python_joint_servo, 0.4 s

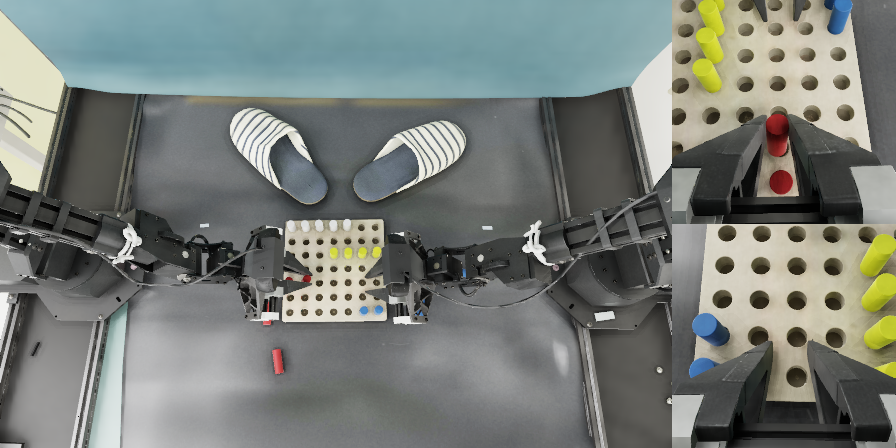R joints 6 9 48 10 -13 -8, -31 -52 29, -3 71 -70, 100 4 0, 21. L joints -8 4 54 -21 -19 15, -28 70 53, 1 -77 -64, -100 -1 0, 12. Camera -156 2 783, 30 2 -95, 2 -100 -1
right.servo_j([0.098, 0.158, 0.846, 0.179, -0.235, -0.138])
right.gripper.move(0.021)
left.servo_j([-0.134, 0.065, 0.942, -0.360, -0.328, 0.256])
left.gripper.move(0.012)

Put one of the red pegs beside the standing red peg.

right.servo_j([0.089, 0.159, 0.849, 0.187, -0.217, -0.145])
right.gripper.move(0.022)
left.servo_j([-0.139, 0.096, 0.940, -0.363, -0.329, 0.242])
left.gripper.move(0.000)
